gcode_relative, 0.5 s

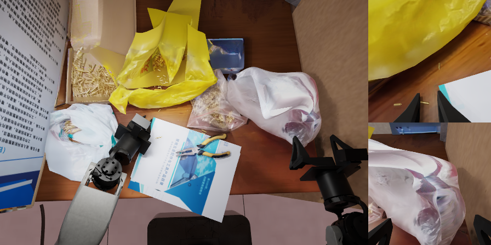R 439 -256 145, 93 -1 -37, -1 -100 0, 89. L 541 176 13, 77 -39 -51, -54 -82 -19, 20. Camera 356 71 694, 25 -2 -97, -4 -100 1

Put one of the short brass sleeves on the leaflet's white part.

T2 G91 G1 X1.0 Y-0.6 Z1.4 A0.0 B0.0 C-0.1 S8.4
